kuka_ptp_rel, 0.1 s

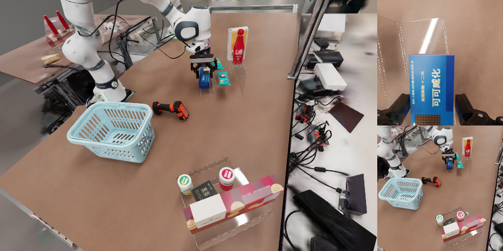R joints 18 23 10 -122 -9 145 109, 503 276 68, 0 0 -100, -95 -30 0, 64. Camera 841 -541 643, -36 56 -75, 91 41 -13

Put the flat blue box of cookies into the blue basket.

; hold
